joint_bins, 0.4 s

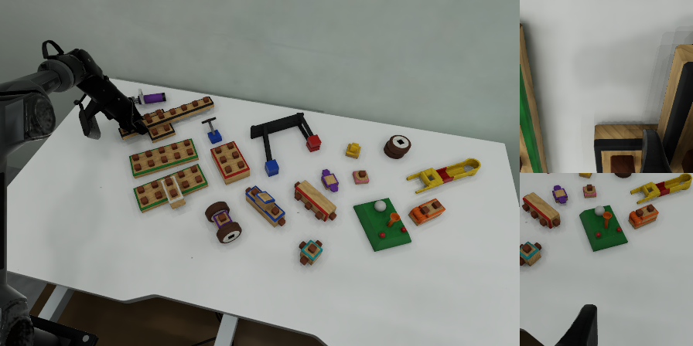R joints 1 1 -27 4 69 -11, 83 -282 305, 78 5 -63, 13 -99 8, 100. L joints 21 155 -125 -21 59 -101, 525 402 29, 22 -26 -94, 76 65 0, 31. Camera 21 -22 643, 56 12 -82, 21 -98 0

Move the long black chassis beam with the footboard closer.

128 128 128 128 128 128 255 127 114 135 130 135 125 0
